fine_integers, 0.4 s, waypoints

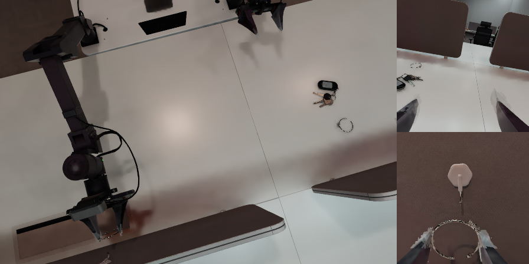R 705 -294 191, 100 2 -7, 2 -100 1, 53. L 248 308 160, 100 3 -1, 3 -98 18, 88. Camera 637 -35 829, -18 5 -98, 27 96 0
70498,-29450,19144,-22879,-399,-21407,5271,24774,30790,15971,21421,2193,21361,8820

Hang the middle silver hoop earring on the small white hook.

71856,-30061,19393,-22660,-50,-21745,4780,24776,30787,15974,21421,2191,21361,8820
